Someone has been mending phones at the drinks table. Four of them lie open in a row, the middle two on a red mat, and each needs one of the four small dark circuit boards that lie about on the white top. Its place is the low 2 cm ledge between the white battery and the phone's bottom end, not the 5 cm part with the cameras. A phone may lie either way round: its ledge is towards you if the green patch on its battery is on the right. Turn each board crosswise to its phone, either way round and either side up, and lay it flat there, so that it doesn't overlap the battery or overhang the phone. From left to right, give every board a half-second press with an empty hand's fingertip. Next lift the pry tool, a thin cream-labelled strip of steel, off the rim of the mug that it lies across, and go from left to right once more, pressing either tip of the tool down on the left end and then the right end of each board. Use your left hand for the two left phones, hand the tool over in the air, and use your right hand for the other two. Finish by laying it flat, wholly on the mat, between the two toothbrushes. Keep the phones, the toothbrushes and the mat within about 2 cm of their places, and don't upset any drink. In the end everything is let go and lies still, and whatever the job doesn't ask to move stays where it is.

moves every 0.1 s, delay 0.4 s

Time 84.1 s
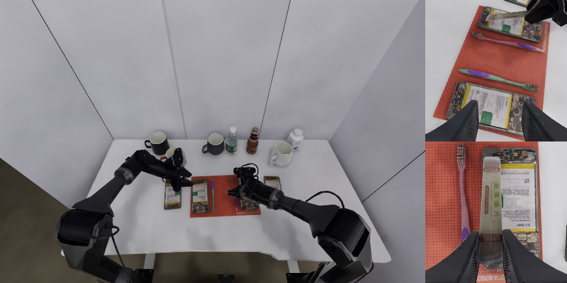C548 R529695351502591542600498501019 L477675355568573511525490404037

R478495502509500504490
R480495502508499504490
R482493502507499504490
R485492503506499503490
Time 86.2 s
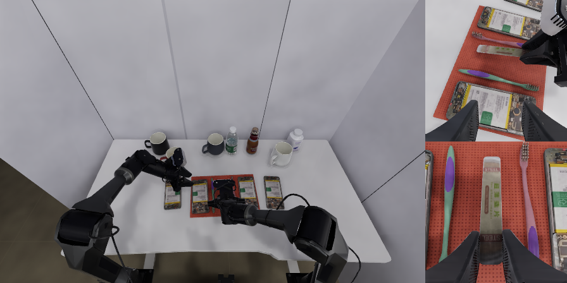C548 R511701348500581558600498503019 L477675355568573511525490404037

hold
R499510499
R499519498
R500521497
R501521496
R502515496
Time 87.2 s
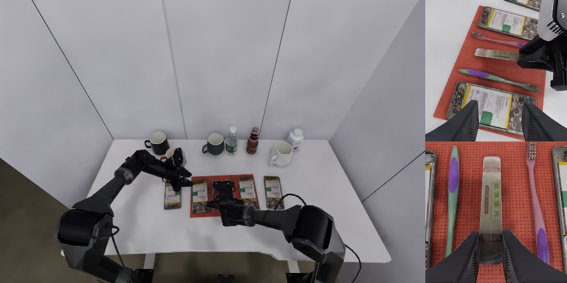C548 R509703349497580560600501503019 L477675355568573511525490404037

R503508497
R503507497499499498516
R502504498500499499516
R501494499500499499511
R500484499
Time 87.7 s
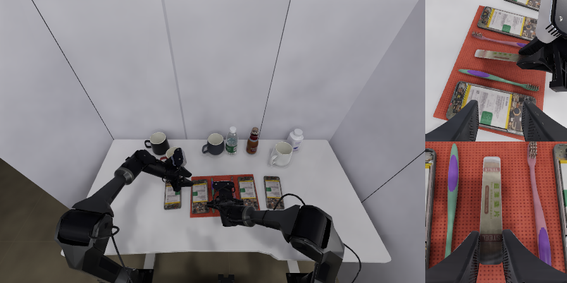C548 R509704349498580560600501503019 L477675355568573511525490404037

R500472499
R501461500
R502468501
R502481501
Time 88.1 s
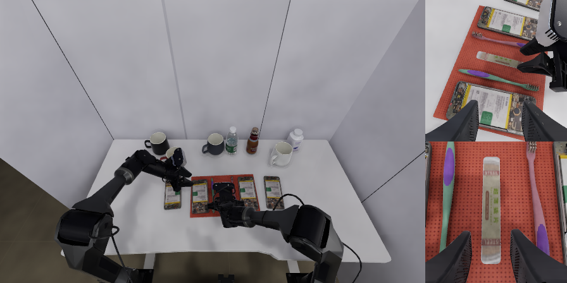C548 R510706348498581559600499504033 L477675355568573511525490404037

R502491501
R502493501
R501493501
R501493501
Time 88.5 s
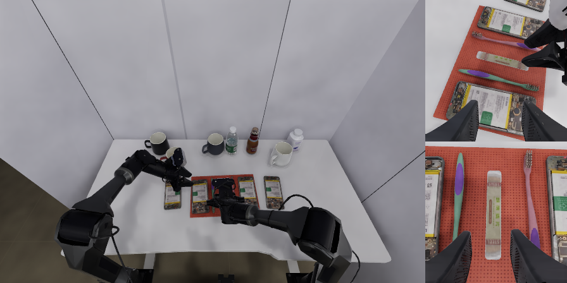C548 R510697348498581559600499505033 L477675355568573511525490404037

R501494501
R501496500
hold
hold
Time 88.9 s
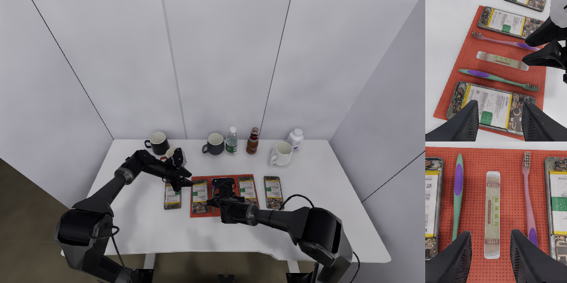C548 R510697348498581559600499505033 L477675355568573511525490404037

hold
hold
hold
hold
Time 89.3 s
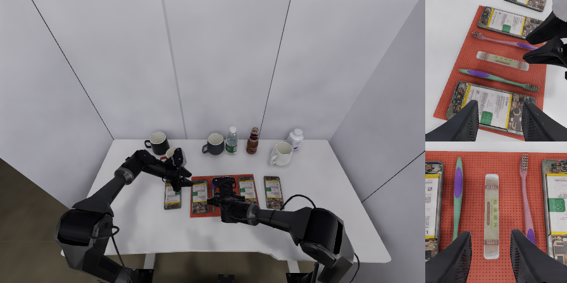C548 R510695348499581559600499504033 L477675355568573511525490404037

hold
hold
hold
hold
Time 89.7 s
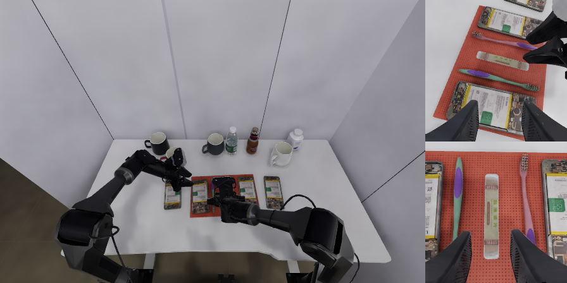C548 R510695348499581559600499504033 L477675355568573511525490404037

hold
hold
hold
hold
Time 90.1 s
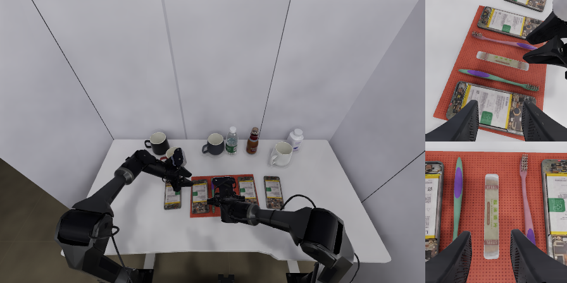C548 R510695348499581559600499504033 L477675355568573511525490404037

done
